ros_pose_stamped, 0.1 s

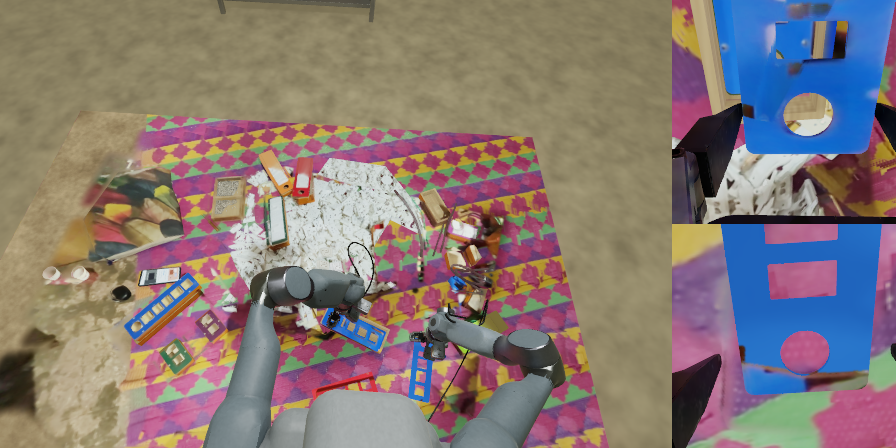R 365 -314 7, 0 0 -100, 15 99 0, 101. L 423 57 95, -8 18 -98, -93 35 13, 79. Camera 75 45 1513, 47 2 -88, 6 -100 1
right_pose: {position: {x: 0.3649, y: -0.3138, z: 0.0066}, orientation: {x: 0.073, y: 0.997, z: 0.001, w: 0.000}}
right_gripper: {position: 0.1012}
left_pose: {position: {x: 0.4232, y: 0.0570, z: 0.0953}, orientation: {x: -0.564, y: 0.820, z: 0.094, w: 0.019}}
left_gripper: {position: 0.0788}

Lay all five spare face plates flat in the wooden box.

right_pose: {position: {x: 0.3647, y: -0.3140, z: 0.0066}, orientation: {x: 0.073, y: 0.997, z: 0.001, w: 0.001}}
right_gripper: {position: 0.1014}
left_pose: {position: {x: 0.4230, y: 0.0535, z: 0.0952}, orientation: {x: -0.562, y: 0.822, z: 0.092, w: 0.016}}
left_gripper: {position: 0.0658}
